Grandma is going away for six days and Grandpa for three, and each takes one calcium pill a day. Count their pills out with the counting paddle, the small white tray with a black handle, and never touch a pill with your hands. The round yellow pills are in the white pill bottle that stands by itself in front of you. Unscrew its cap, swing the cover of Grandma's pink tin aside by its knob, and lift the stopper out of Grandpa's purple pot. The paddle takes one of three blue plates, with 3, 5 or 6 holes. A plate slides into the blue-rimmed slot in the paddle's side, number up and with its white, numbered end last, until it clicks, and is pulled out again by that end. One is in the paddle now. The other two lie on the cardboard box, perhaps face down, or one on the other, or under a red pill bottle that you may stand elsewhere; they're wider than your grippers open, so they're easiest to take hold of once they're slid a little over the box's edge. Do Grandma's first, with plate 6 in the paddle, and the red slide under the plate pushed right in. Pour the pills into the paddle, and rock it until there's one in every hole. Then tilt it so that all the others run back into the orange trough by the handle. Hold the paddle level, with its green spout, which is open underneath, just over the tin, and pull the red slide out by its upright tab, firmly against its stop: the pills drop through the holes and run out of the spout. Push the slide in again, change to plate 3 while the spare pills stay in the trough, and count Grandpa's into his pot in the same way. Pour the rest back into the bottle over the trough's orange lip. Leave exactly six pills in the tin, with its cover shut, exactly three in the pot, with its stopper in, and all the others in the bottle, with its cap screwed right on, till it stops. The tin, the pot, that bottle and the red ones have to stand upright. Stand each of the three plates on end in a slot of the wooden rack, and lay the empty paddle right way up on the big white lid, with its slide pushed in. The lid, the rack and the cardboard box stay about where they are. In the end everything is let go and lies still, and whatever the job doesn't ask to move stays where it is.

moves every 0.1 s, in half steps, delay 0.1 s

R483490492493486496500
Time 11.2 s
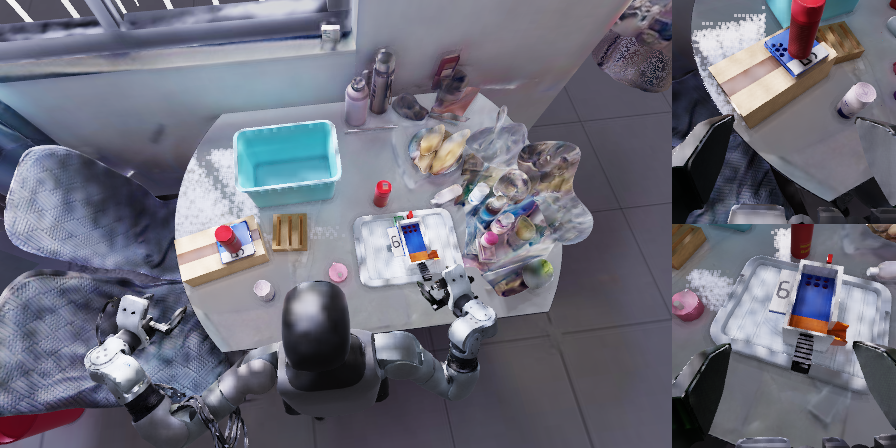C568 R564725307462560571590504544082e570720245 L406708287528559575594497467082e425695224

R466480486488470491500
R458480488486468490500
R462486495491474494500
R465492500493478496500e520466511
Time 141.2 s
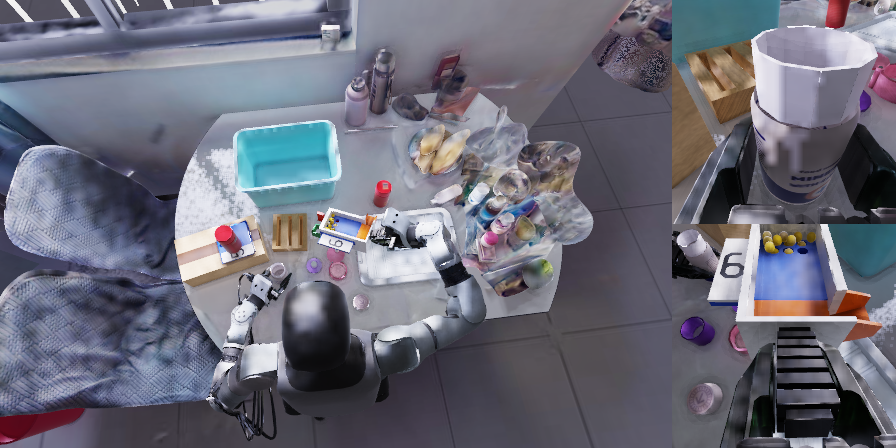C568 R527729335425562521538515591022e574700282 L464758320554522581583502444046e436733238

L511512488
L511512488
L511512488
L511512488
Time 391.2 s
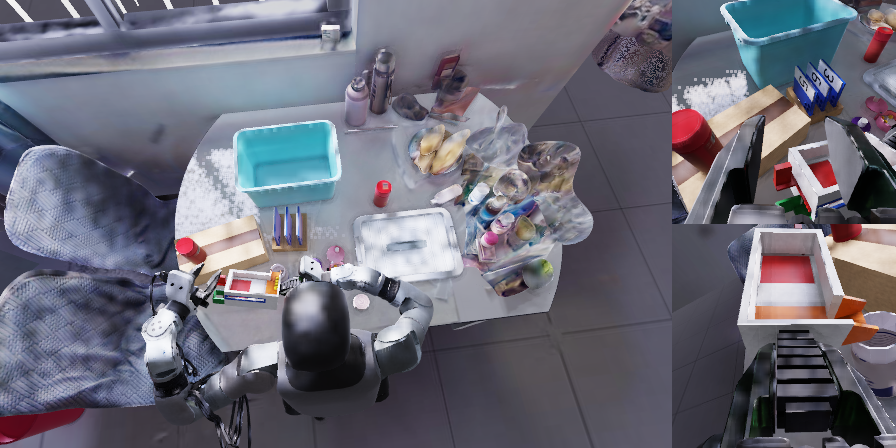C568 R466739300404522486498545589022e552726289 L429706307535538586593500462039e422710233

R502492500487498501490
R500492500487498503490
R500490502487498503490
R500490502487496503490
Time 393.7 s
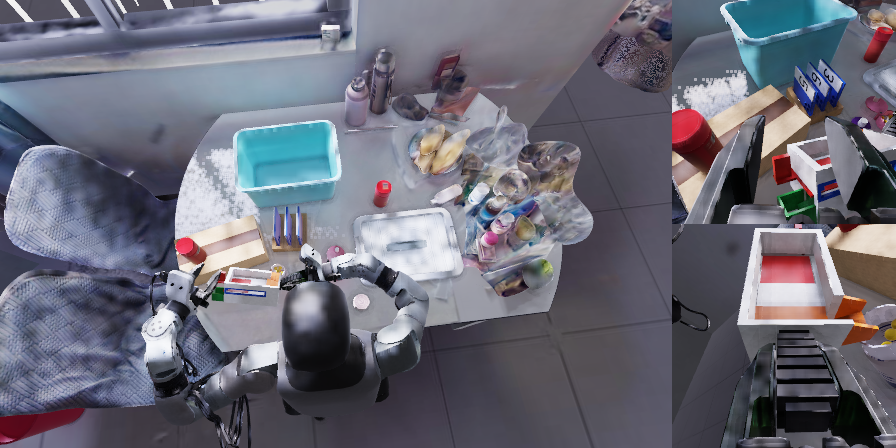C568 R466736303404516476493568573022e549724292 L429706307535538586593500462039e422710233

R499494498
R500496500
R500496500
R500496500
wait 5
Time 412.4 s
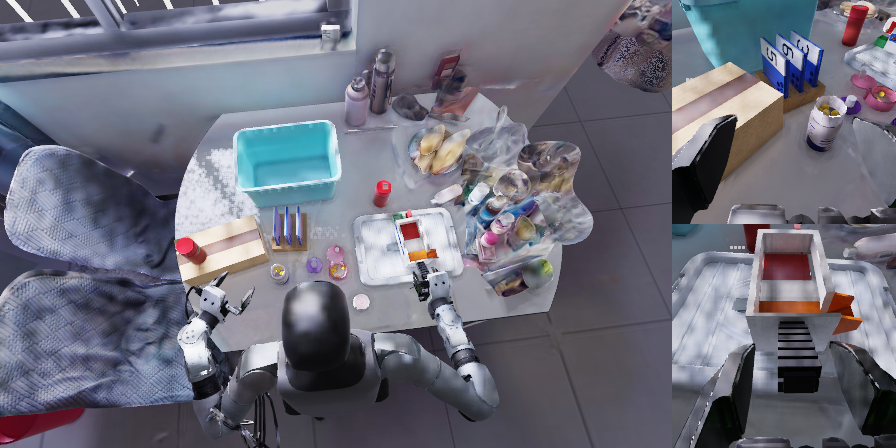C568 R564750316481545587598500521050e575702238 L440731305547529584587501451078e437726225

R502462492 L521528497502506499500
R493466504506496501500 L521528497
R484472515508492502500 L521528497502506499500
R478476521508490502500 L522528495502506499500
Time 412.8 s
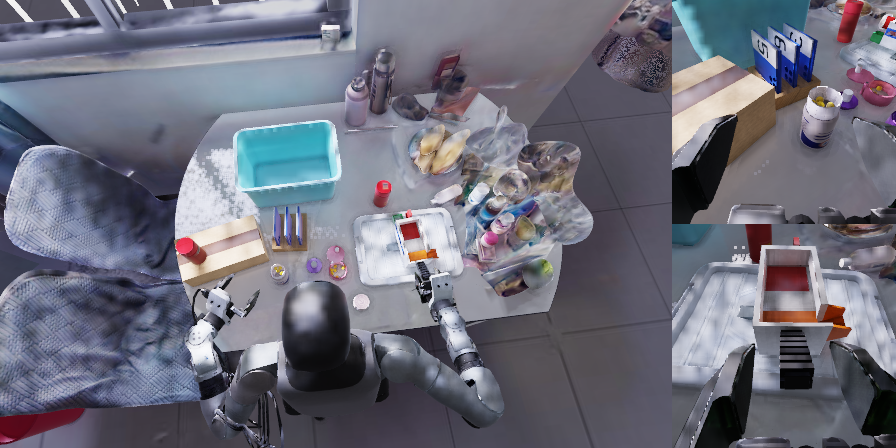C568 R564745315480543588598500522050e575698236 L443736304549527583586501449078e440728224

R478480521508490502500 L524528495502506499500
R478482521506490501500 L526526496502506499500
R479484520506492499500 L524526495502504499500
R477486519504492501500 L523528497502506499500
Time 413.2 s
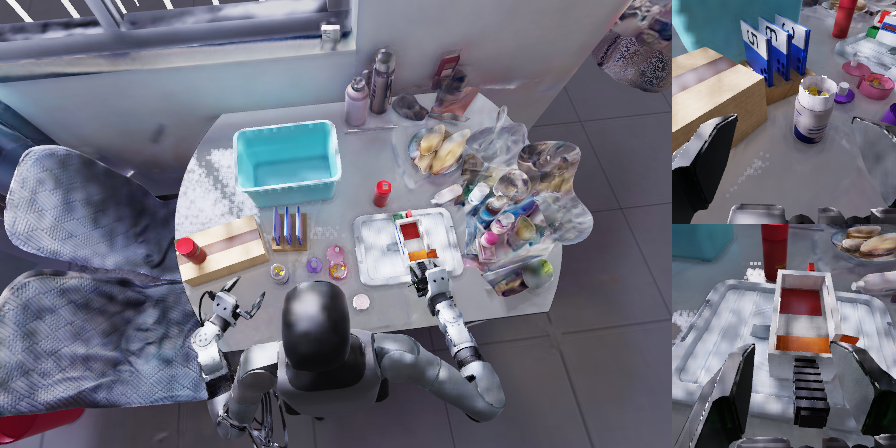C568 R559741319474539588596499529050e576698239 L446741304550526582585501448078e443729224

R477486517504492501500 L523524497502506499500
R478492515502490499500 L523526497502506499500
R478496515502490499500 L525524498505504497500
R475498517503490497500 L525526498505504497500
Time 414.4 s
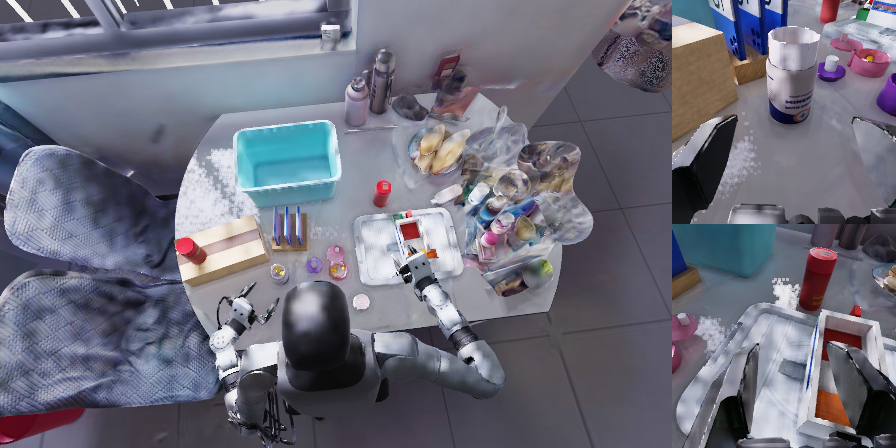C568 R546738328459535584588492546040e579701249 L453755303554523581583500444078e450734226

R472510512498488489500 L510494500
R474510514498488489500 L510494500
R474510512498488489500 L510494500
R473512510497488489500 L510494500
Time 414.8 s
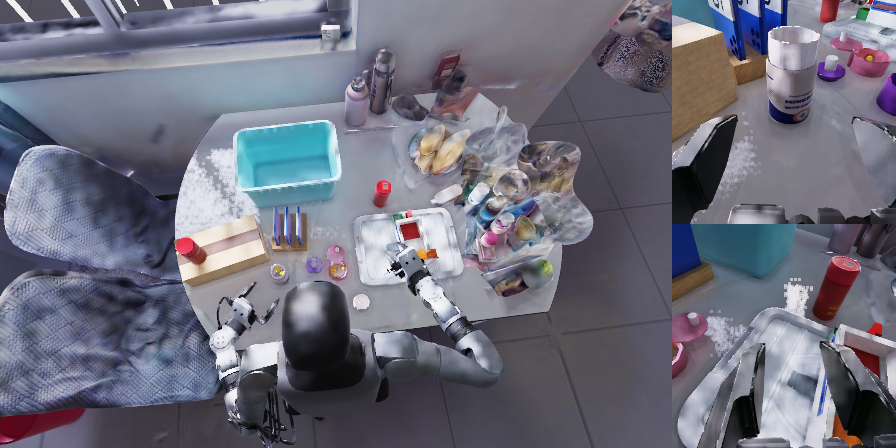C568 R540738331454537581584488554036e579702254 L453755303554523581583500444078e450734226

R475514508495488486500 L510494500
R473516510495486486500 L508496500
R471514509495484486500 L506498501
R473516508495486486500
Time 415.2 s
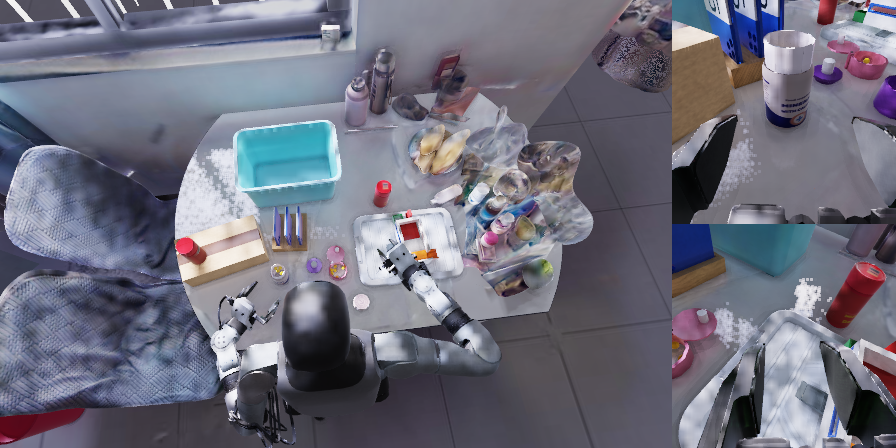C568 R535739333449541576578484561036e579703260 L454754303555523580582500443078e450734226

R476520506493484486500
R476520506493484486500
R476520506493482486500
R476522506492484484500
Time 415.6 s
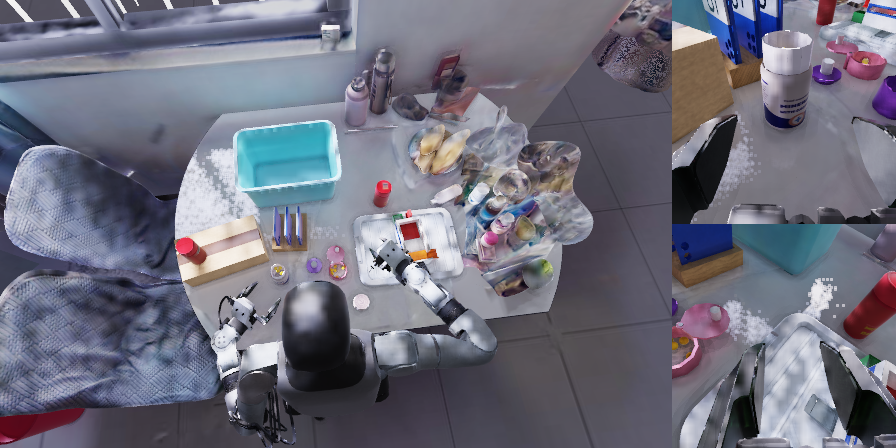C568 R529742334445547569570480569036e578704265 L454754303555522580582500443078e450734226

R485516504495488488500
R485516503493488488500
R480516505493484488500
R473516508491480486500
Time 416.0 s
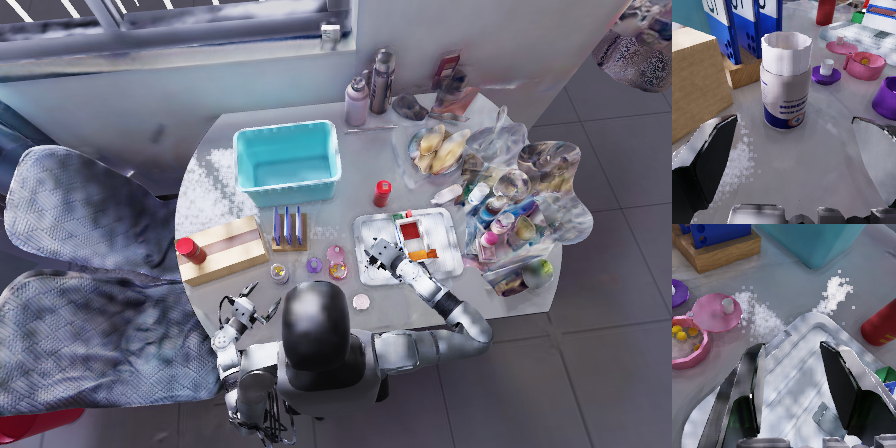C568 R525744334442553562561479576036e577705270 L454754303556522580582500443078e450734226

R482518506491484486500
R483520504492482484500
R480518505492478484500
R476518506490476483500
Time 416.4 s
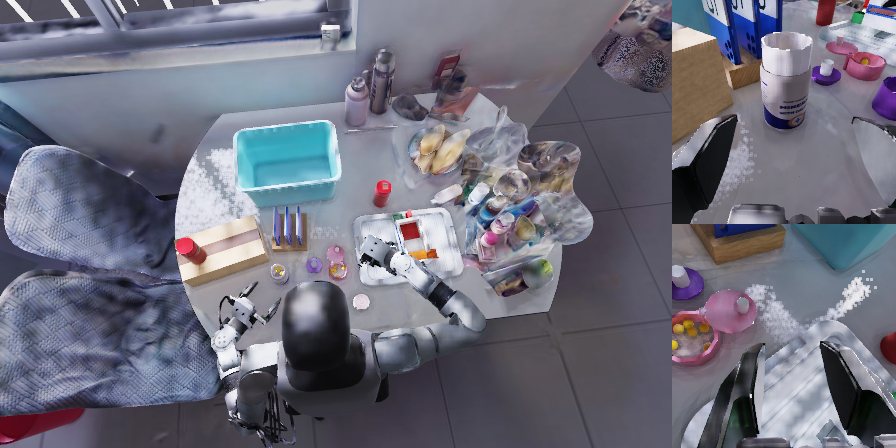C568 R520747335439560552550478584036e575707276 L454754303556522580582500443078e450734226

R480518505488476483500
R482518506488476483500
R485516504490476483500
R493510504494486490500
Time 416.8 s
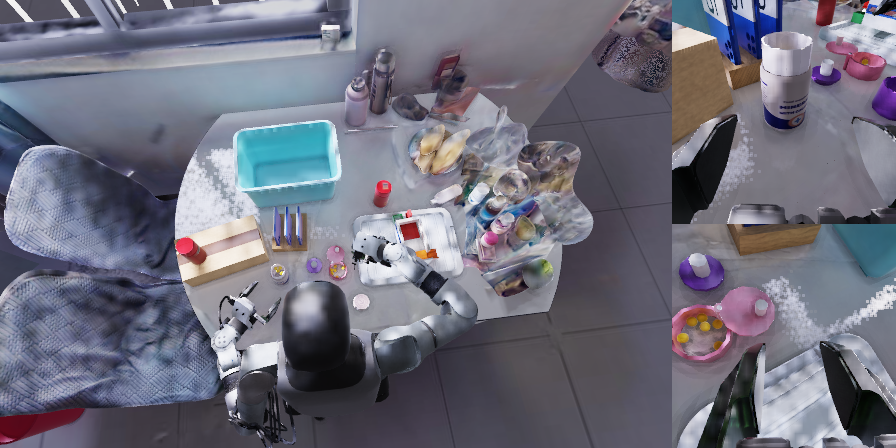C568 R515749335438569537534481592036e572707283 L454754303556522580582500443078e450734226

R492506506494484490500
R487502509494480490500
R483500510495476488500
R492502508496484491500
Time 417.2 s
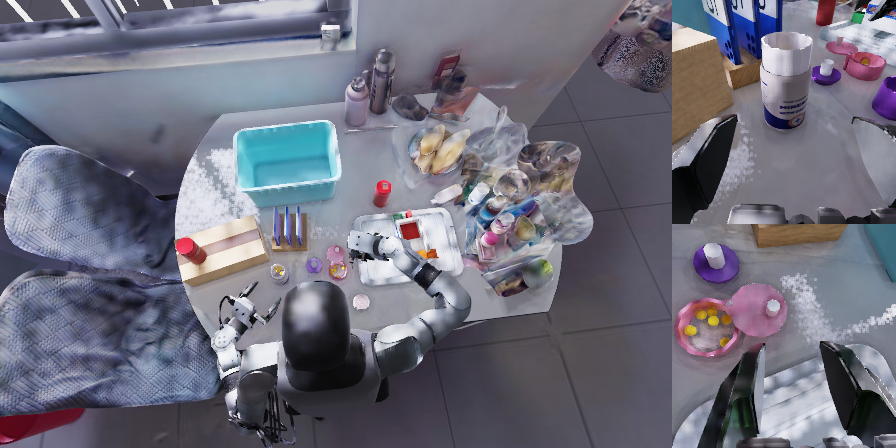C568 R513751335438574526521484596036e569707288 L454754303556522580582500443078e450734226

R492500508496484491500
R490496508496480493500
R487494509496478491500
R491496510498480493500
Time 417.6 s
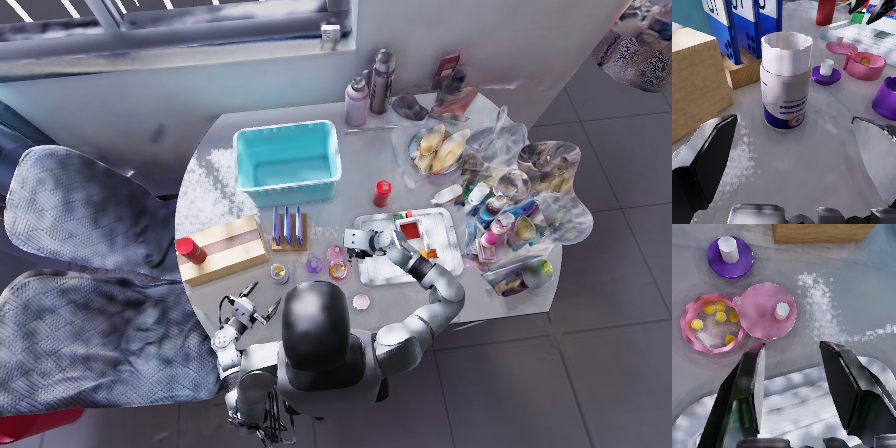C568 R511752335440578515509488599036e565707292 L454754303556522580582500443078e450734226

R489494510498480493500
R491494510498480493500
R491490510498480493500
R491492510498480493500
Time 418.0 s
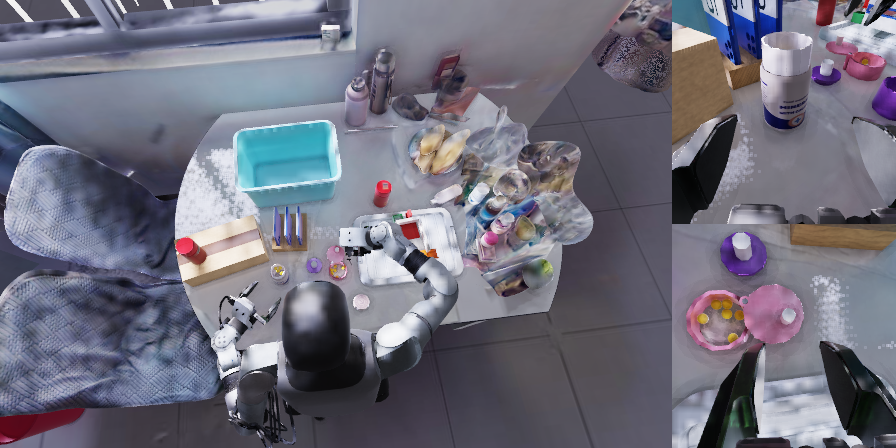C568 R509753335442581505496491600036e562706295 L454754303556522580582500443078e450734226

R493490511499486496500
R493490511499484496500
R493486511498480493500
R489484512498476493500
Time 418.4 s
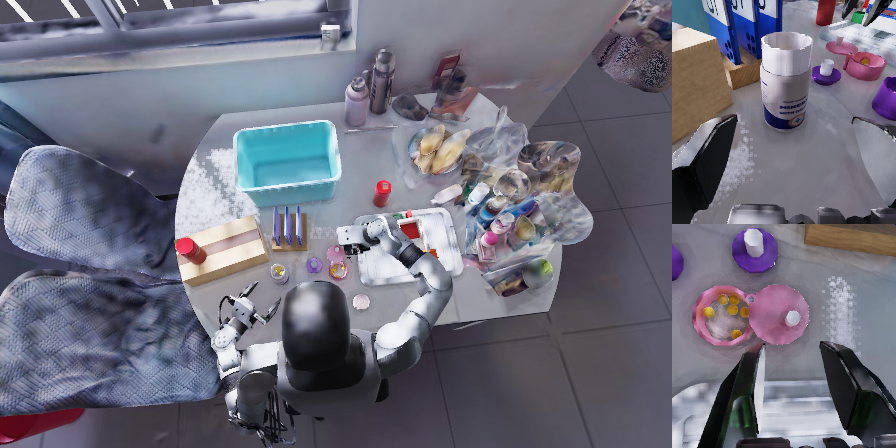C568 R508753335444583496486495599036e559706298 L454754303556522580582500443078e450734226

R493486511498480493500
R495488511497480495500
R495484511497478495500
R493482513499474494500
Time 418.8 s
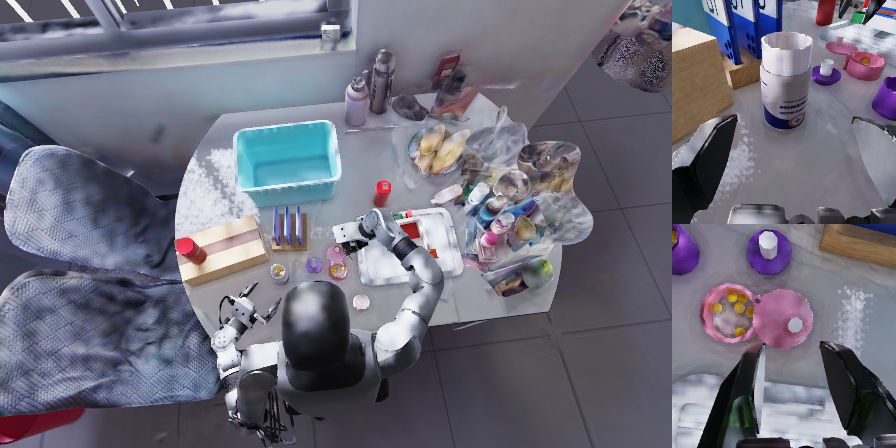C568 R507753335448584485472500596036e554705301 L454754303556522580582500443078e450734226

R497484512499480494500
R498488510501488496500
R500488510
R496486509
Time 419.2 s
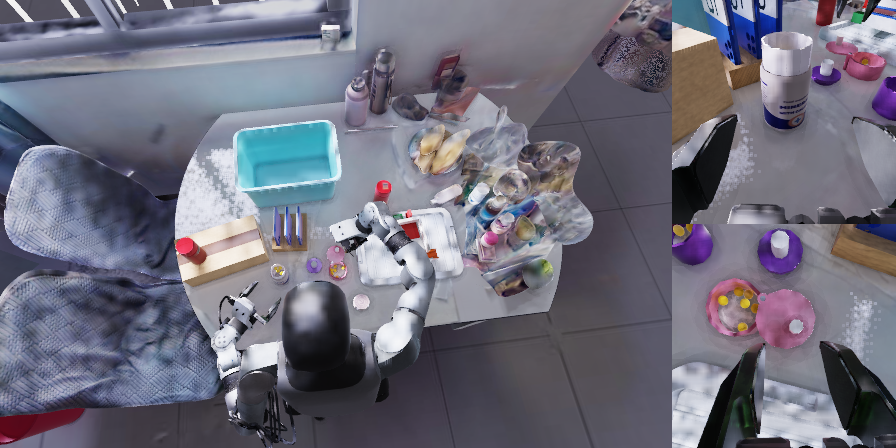C568 R506752336453585478463503593036e549705304 L454754303556522580582500443078e450734226

R495484511
R494486509
R493486511
R493486511
R493486511
R496484509
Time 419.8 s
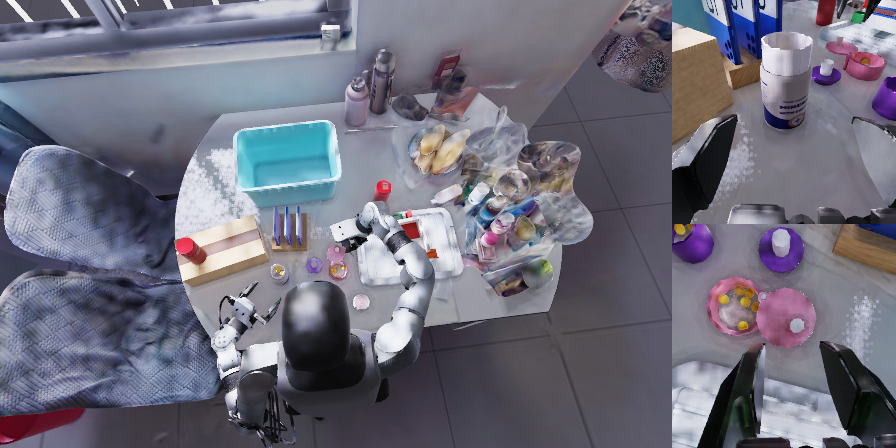C568 R507752336453585478463503593036e549705304 L454754303556522580582500443078e450734226

R494484509
R494484509
R495486511
R495486511
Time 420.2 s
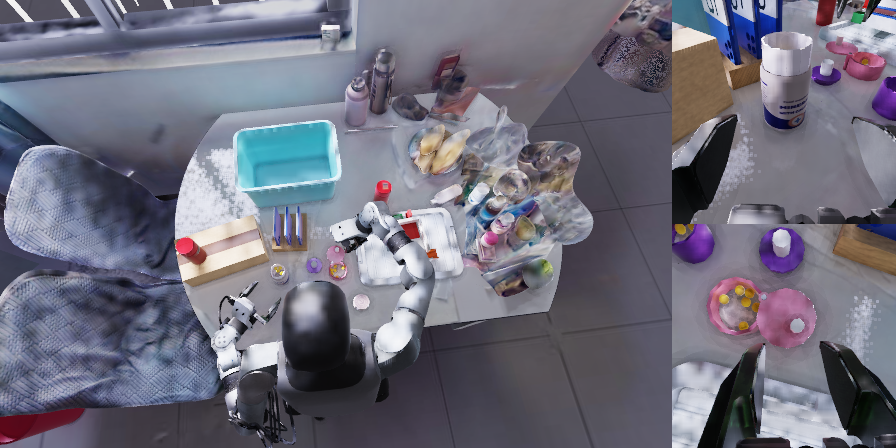C568 R507752336453586478462503593036e549705304 L454754303556522580582500443078e450734226

R495486511
R494484509
R494484509
R494486509
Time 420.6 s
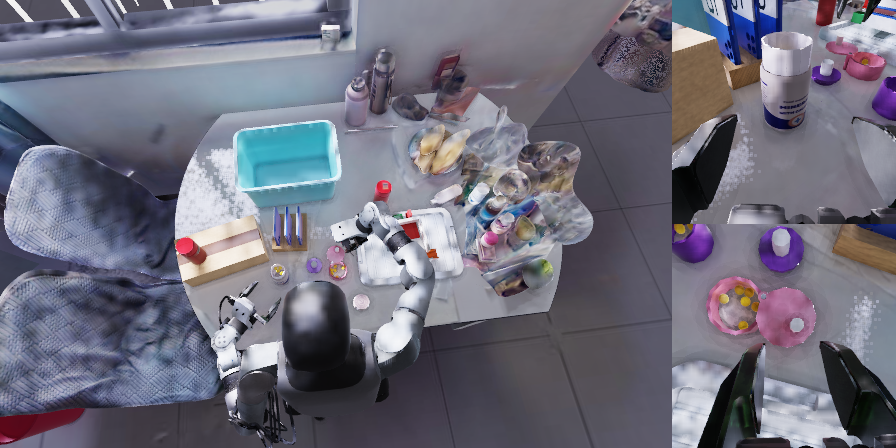C568 R507752336453586478462503593036e549705304 L454754303556522580582500443078e450734226

R495486511
R495486511
R495486511
R495486511
R495486511
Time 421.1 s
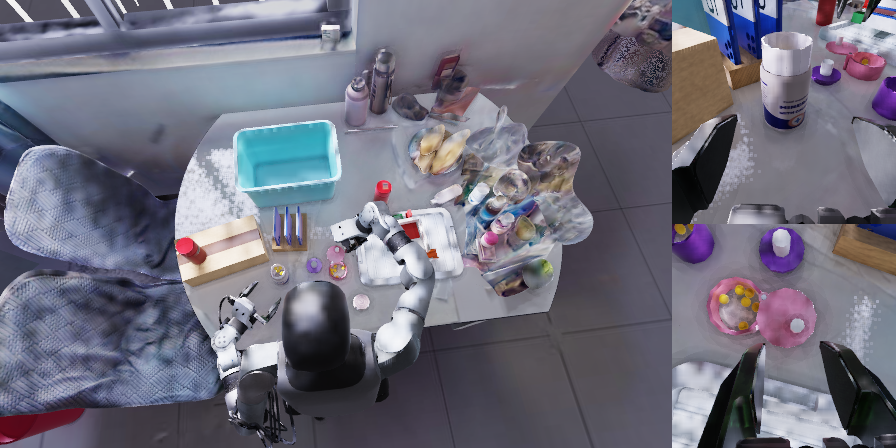C568 R506752336453586478462503593036e549705304 L454754303556522580582500443078e450734226

R496490507
R495490505
R495490505
R495490505
R497490505
R497490505
R497490505
R497490505
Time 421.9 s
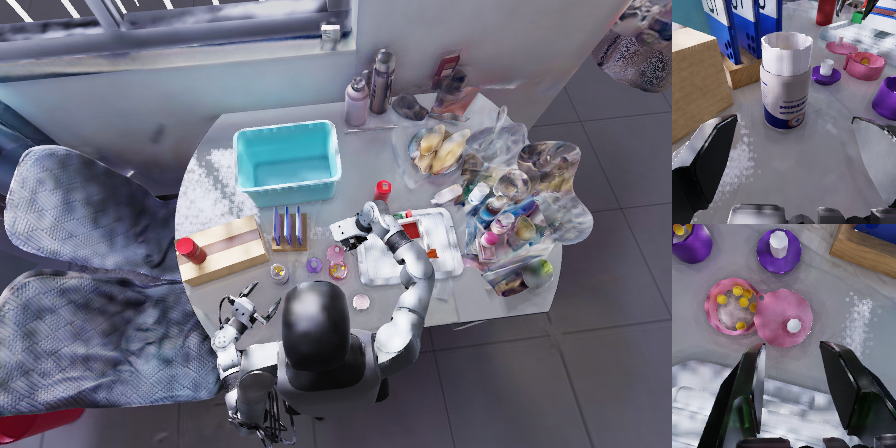C568 R506752336453586478462502593036e549704304 L454754303556522580582500443078e450734226

R497490505
R499494506
R499494506
R499494506
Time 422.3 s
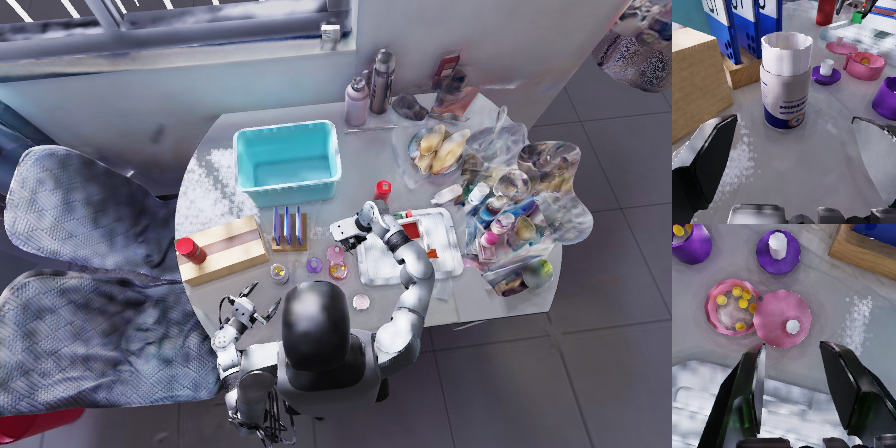C568 R506751336453586479462502593036e549704304 L454754303556522580582500443078e450734226

R497494503
R497494503
R497494503
R497494503
R497494503
R498496501
R500496502
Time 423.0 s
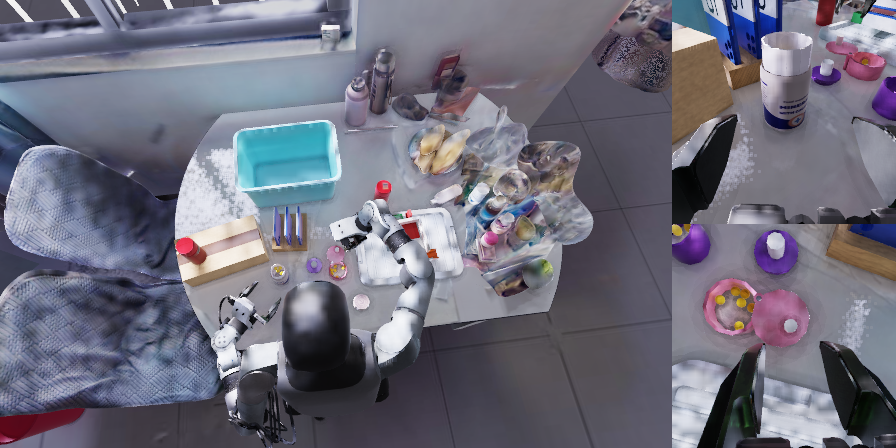C568 R506751337453586479462502593036e549704304 L454754303556522580582500443078e450734226

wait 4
R494510499
R489520495
R485530492
R487530493500502500500
R487532493500502500491
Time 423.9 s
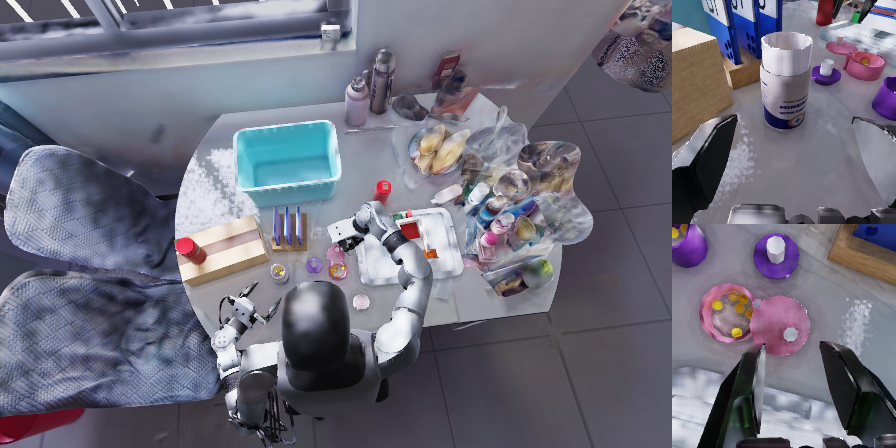C568 R504753336453586479461501592036e548705304 L454754303556522580582500443078e450734226

R487532493500502500491
R484534490498502500495
R488530491
R493522494498500500487
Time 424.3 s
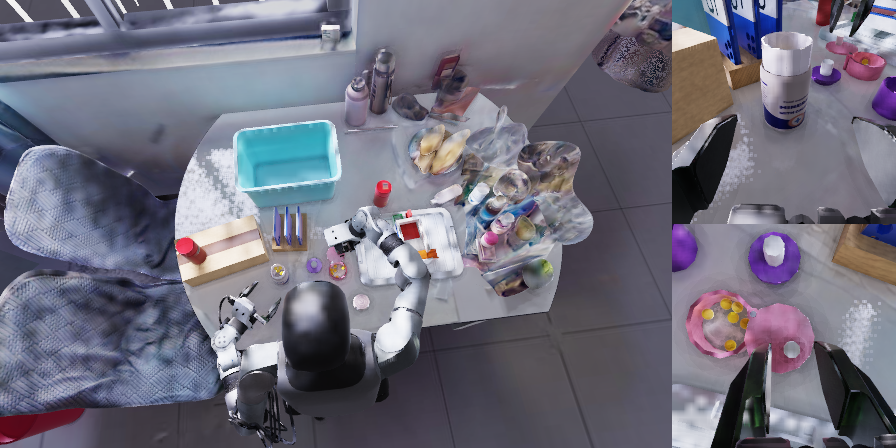C568 R501758335452585479462501593028e546707304 L454754303556522580582500443078e450734226

R499512498500500500487
R500508498500500500492e500494502
R501506496
R499504494
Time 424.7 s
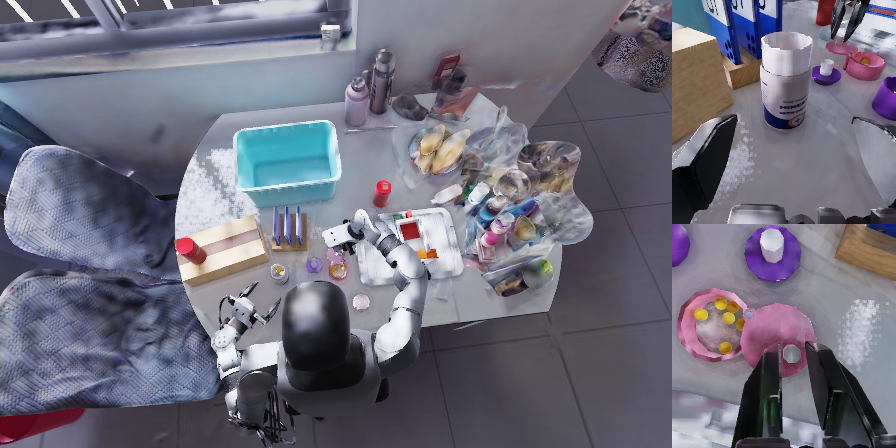C568 R501760335453586480462501593015e545708304 L454754303556522580582500443078e450734226

R497502495
R497500497
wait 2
R505500495499514504500
R513500491497526505500
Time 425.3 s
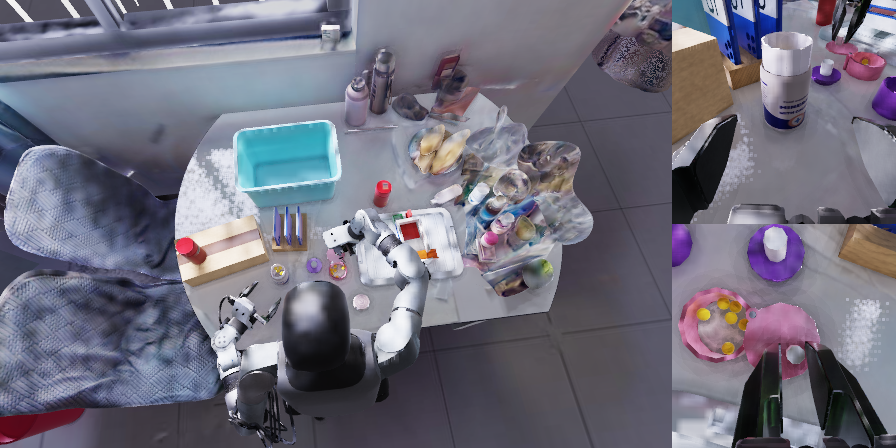C568 R501760335453586480463501593015e546707304 L454754303556522580582500443078e450734226

R518500486496534507500
R511496482496534509500
R509496480497534512500
R508496477497534512500
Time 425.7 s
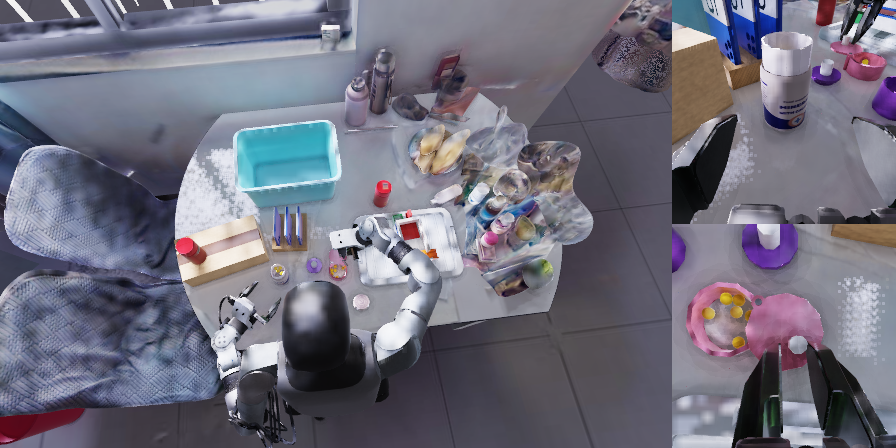C568 R506761333448585489481501598015e554708300 L454754303556522580582500443078e450734226

R504496476500534510500
R502494476500534510500
R498494475500534510500
R498494475500534510500
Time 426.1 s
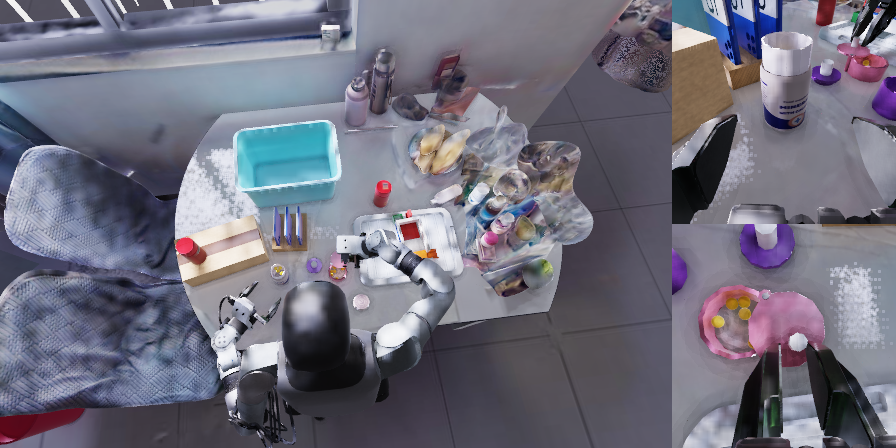C568 R508761329443582501502501600015e561708295 L454754303556522580582500443078e450734226

R496494483498524508500
R496496485501522506500
R496496485501524506500
R498498483501522506500
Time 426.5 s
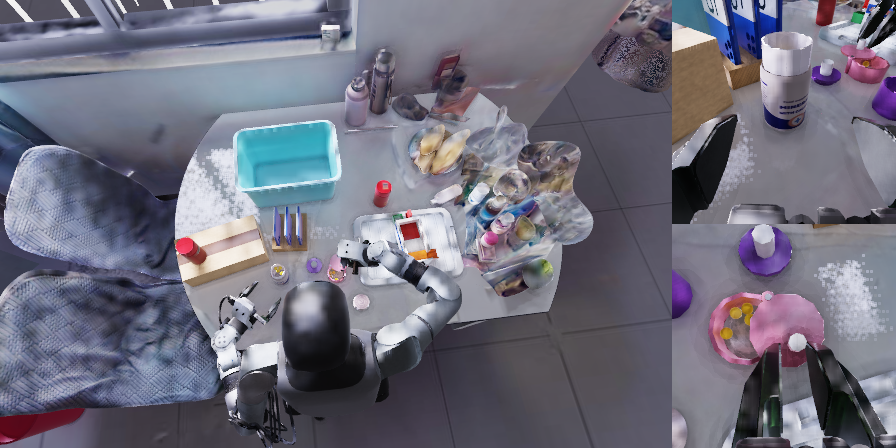C568 R507760326440580510518501598015e565709291 L454754303556522580582500443078e450734226

R496496483501520506500
R493496486501520504500
R494498484501520504500
R493498486499516504500e502522482
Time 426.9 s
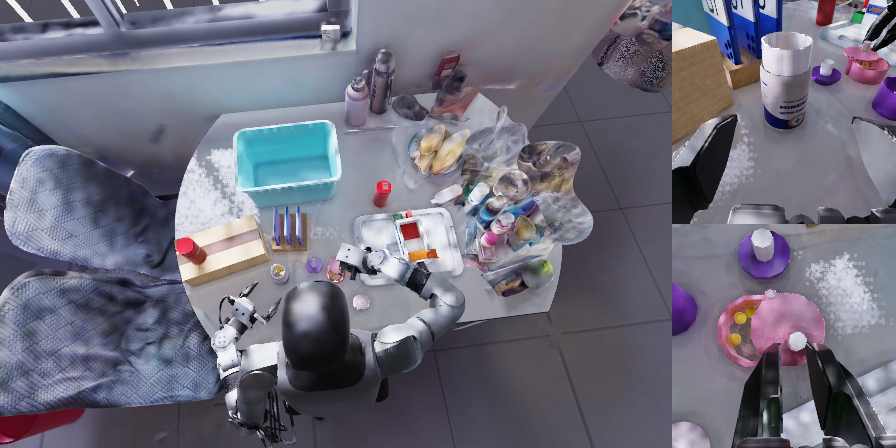C568 R507760324441578518530501595015e567711288 L454754303556522580582500443078e450734226

R493498486499514506500e500524482
R492498490501514504500
R496498493501514502500
R494500490501514502500
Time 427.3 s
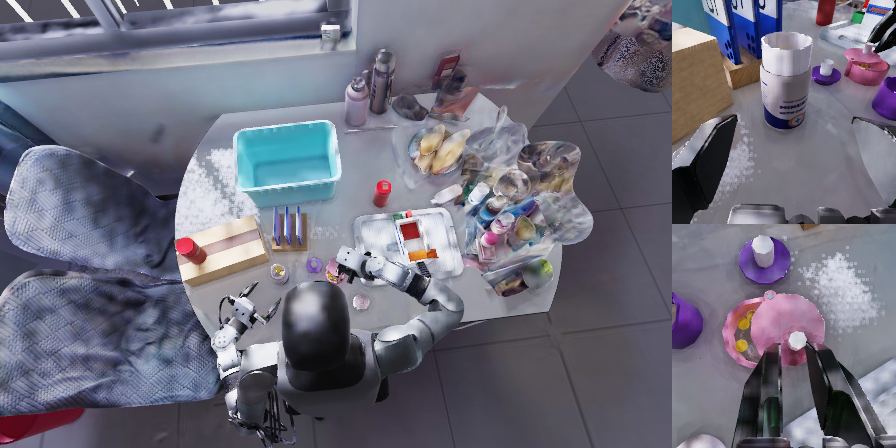C568 R506760322441577524539501592015e567714286 L454754303556522580582500443078e450734226

R495500488499514504500
R495500488499510504500
R495500488499508504500
R493500488499508504500
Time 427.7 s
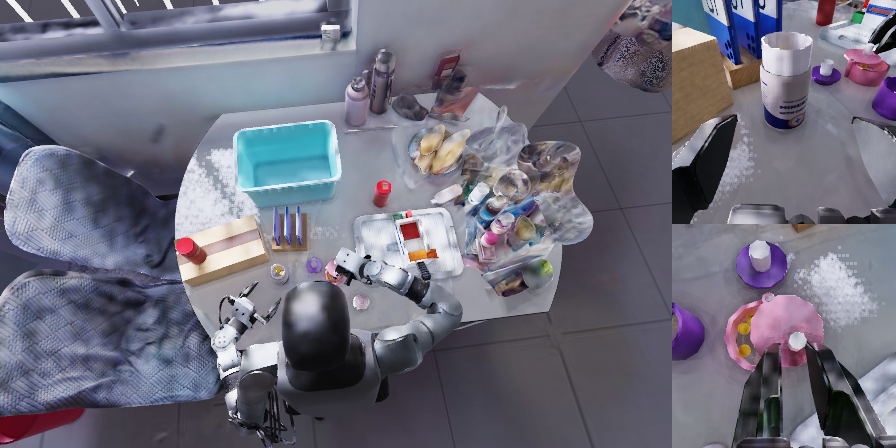C568 R505760321442576529545501589015e566716284 L454754303556522580582500443078e450734226

R491502487499508504500
R491502487499508504500
R493502488500510502500
R493502486500510502500
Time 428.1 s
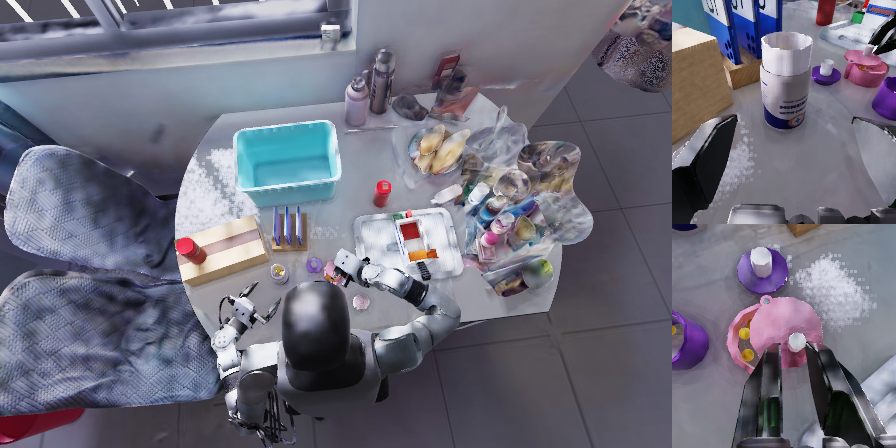C568 R504760320443575533550500587015e566718283 L454754303556522580582500443078e450734226

R494502484498510501500
R495502486498506501500
R497502489
R500504492
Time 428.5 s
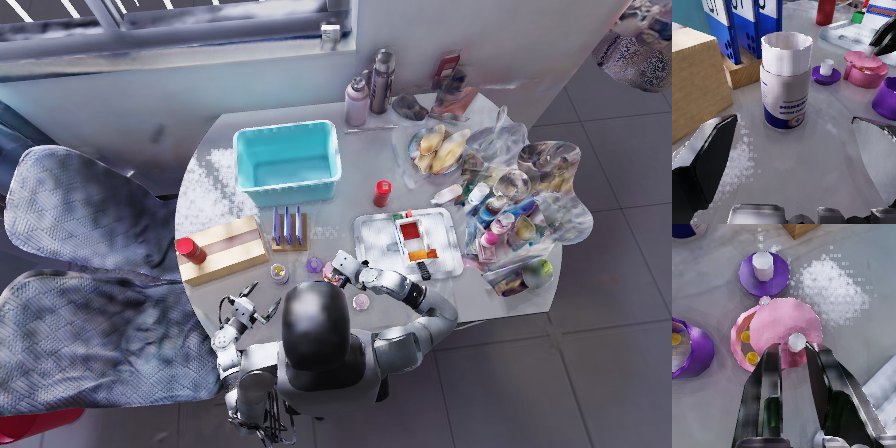C568 R503759319444575536554500584015e565720282 L454754303556522580582500443078e450734226

R498504491
R500504492
R500504492
R500504492
R499502494
R499502494
R499502494
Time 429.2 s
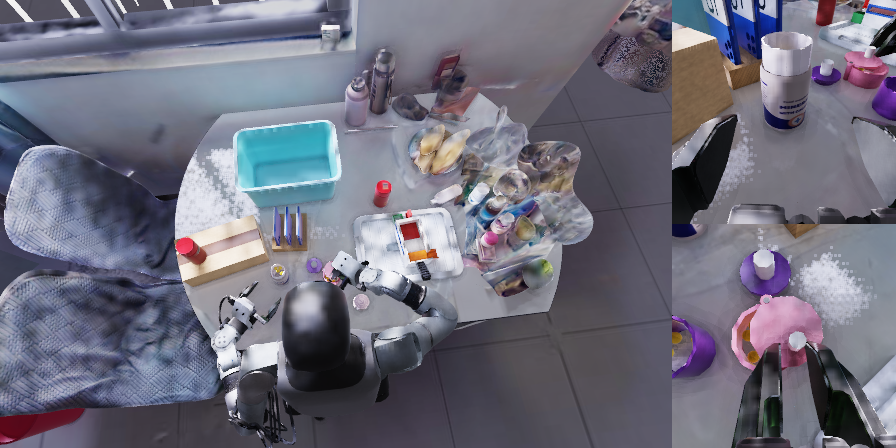C568 R503760319444575536554501584015e565721282 L454754303556522580582500443078e450734226

R499502494
R499502494
R499502496
R499502496
R499502496
R499502496
R499502496
R499502496
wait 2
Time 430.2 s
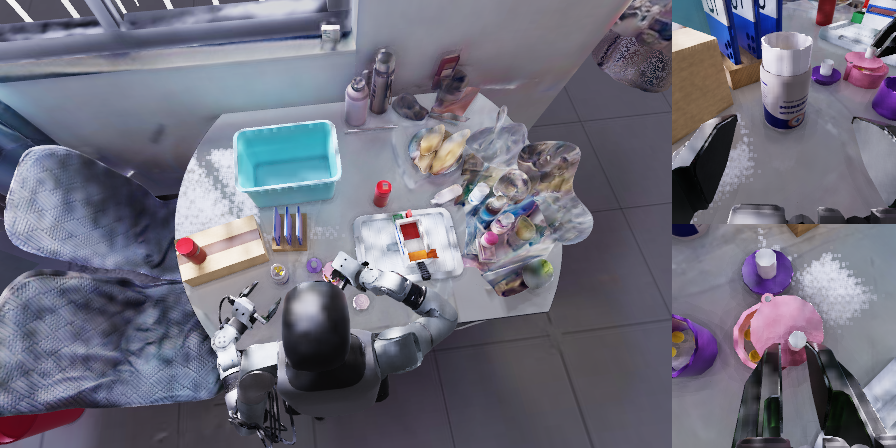C568 R503760319444575535554501584015e565721282 L454754303556522580582500443078e450734226

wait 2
R495500505500498500505
R492500508500496500505
R489502512500494500500
R489504512
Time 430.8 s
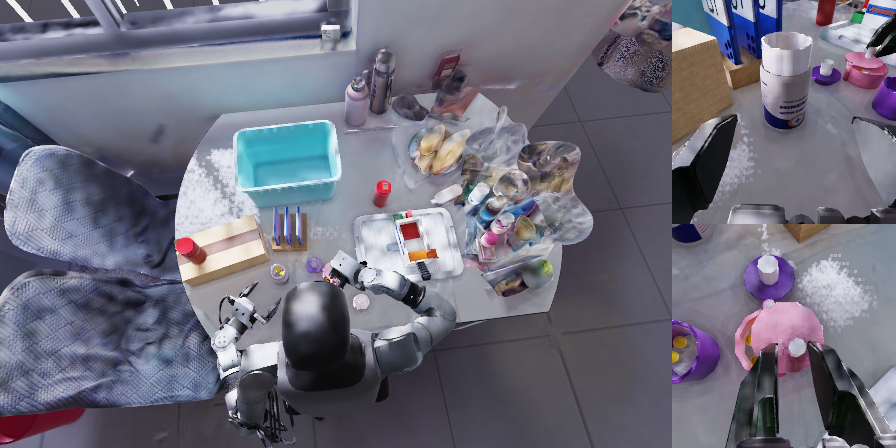C568 R502759319443574534553502585019e564721283 L454754303556522580582500443078e450734226

R491502510
R497502505500498498491
R503502503500498498491
R503502503502498499494
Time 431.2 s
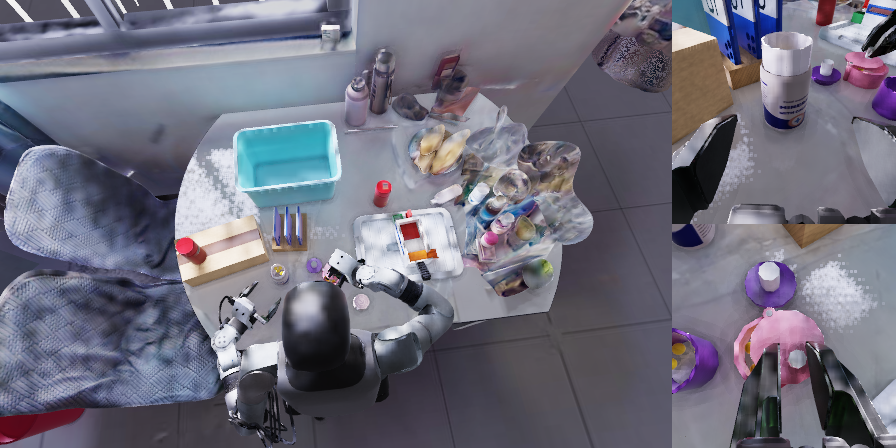C568 R500760320442574533552502586014e563721284 L454754303556522580582500443078e450734226

R501502502
R501502504
R503502503
hold
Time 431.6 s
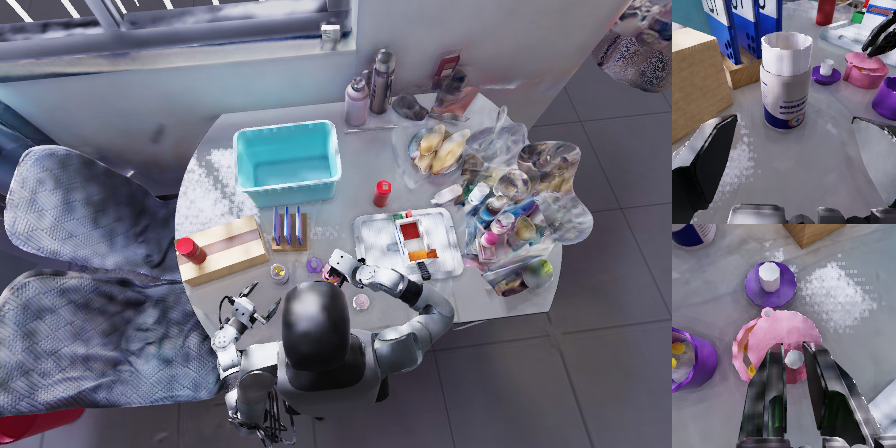C568 R500760320442574533551502586012e563721284 L454754303556522580582500443078e450734226

hold
R501502502
hold
R502502500500508498500
R502502499500516498500
R503502495498520500500
R504502493498520500500
R504502493499520498500
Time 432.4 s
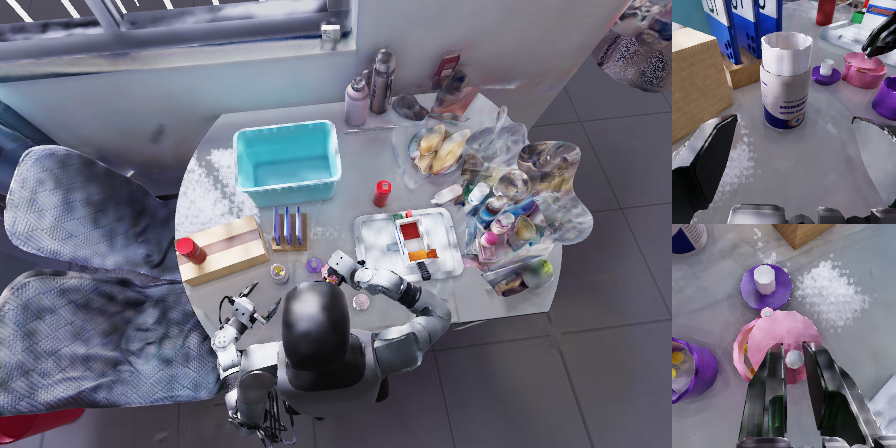C568 R500760320445574539558501581012e561724282 L454754303556522580582500443078e450734226

R504502491499520498500
R503502488499520498500
R505502489498520500500
R502502490498520500500
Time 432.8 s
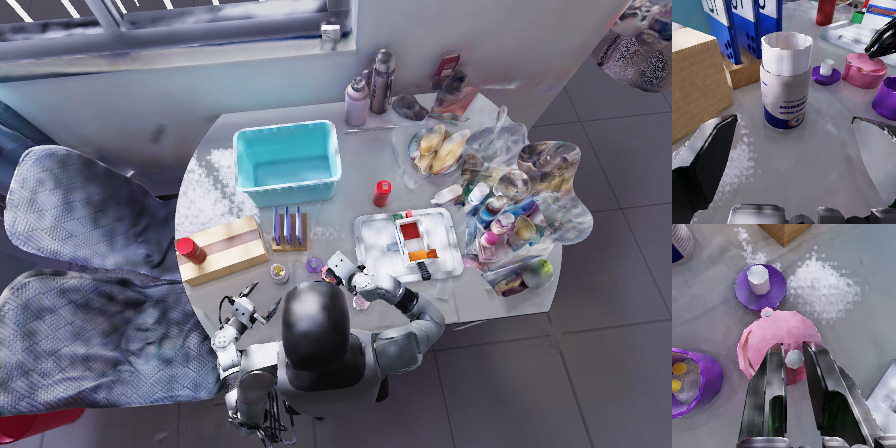C568 R500760319450574546568501573012e559728279 L454754303556522580582500443078e450734226

R504502491498518500500
R503502488499518498500
R503502486499516498500
R501502488498512500500
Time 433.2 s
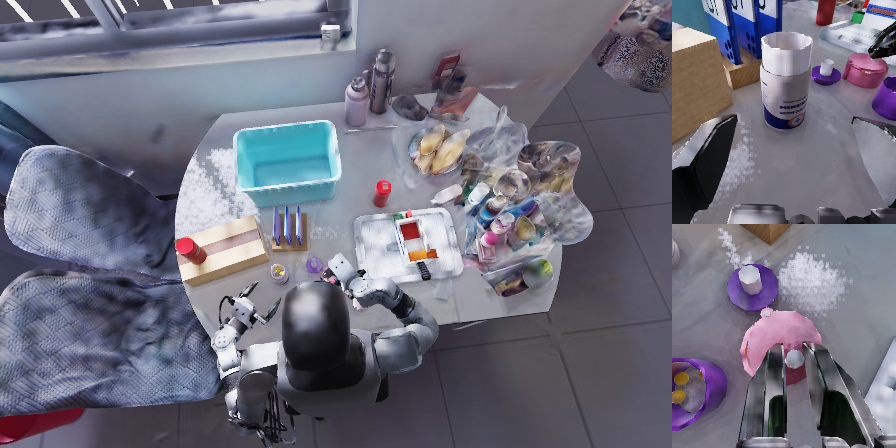C568 R501760318457574552577501564012e556731276 L454754303556522580582500443078e450734226

R503502488498510500500
R503502488498510500500e501502494
R503502486498510500500e501502494
R501502486498506500500
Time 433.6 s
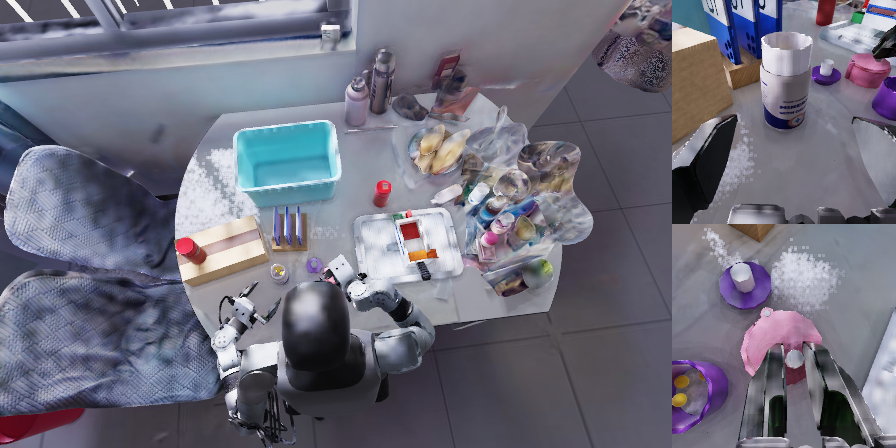C568 R502760318461574555582500557012e554733274 L454754303556522580582500443078e450734226

R500502484498504501500
R500502484498502501500
R499502485498502501500
R497502489
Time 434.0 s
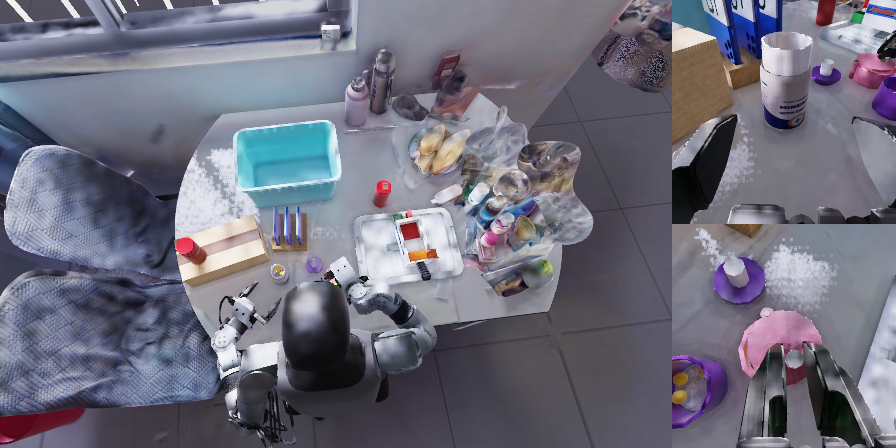C568 R504760316464574557585500553012e555733273 L454754303556522580582500443078e450734226

R496502491
R496502491
R496502491
R496502493
R496500493
R496502493
R496502493
